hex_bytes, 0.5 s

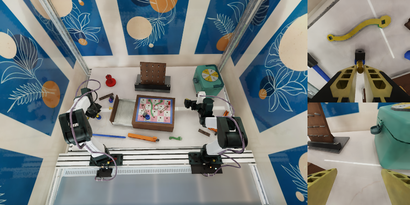R 270 883 532, -21 42 88, 98 13 17, 93. L -408 919 434, -11 99 10, 52 -3 86, 13. Camera 973, -1 87 50, 100 1 0

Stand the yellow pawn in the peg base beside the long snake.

80080080080080080000080B7F08128217E7810FFF
